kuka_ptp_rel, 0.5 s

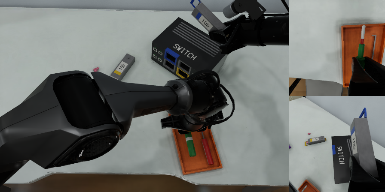R joints -1 116 -60 -85 -37 50, 452 -186 208, 56 57 -61, 71 -70 -1, 24. L joints -61 150 -109 12 50 -77, 262 -118 59, 11 -1 -99, 14 -99 2, 15. Camera 1 0 707, 48 -1 -88, 0 -100 1

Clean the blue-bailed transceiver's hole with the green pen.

R: GRIP(0.0)
L: PTP_REL {A1 -0.60, A2 1.58, A3 -0.96, A4 -0.51, A5 0.20, A6 -2.02}
L: GRIP(0.0)
